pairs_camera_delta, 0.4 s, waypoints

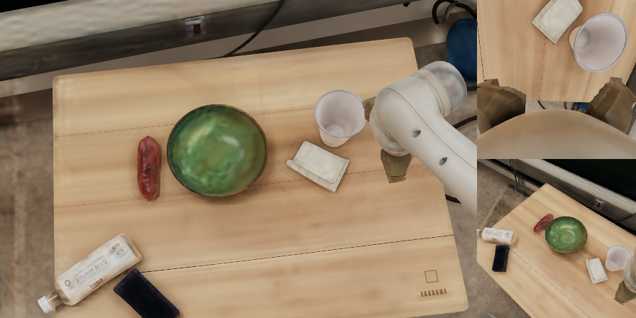R 263 -37 1236, -2 17 99, -27 -95 15, 164. Camera 1334, 0 -35 -94

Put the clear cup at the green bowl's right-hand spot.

position x=-42 y=-15 z=+41 rotation rx=-0.1 ry=-3.5 rz=-5.1
